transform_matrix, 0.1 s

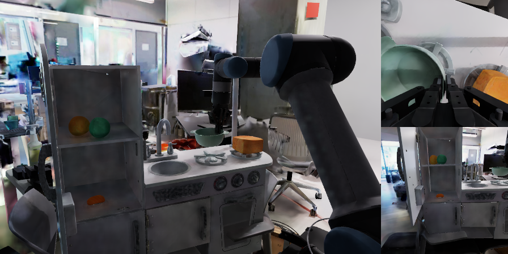R 746 -249 390, 0 7 -100, 1 -100 -7, 6. Camera -11 604 642, 72 -66 -21, -68 -74 0
matrix: 1.000 0.015 0.001 0.746 0.015 -0.998 0.067 -0.249 0.002 -0.067 -0.998 0.390; gripper: 0.006

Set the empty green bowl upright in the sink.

matrix: 1.000 0.015 0.003 0.777 0.015 -0.997 0.077 -0.141 0.004 -0.077 -0.997 0.362; gripper: 0.000
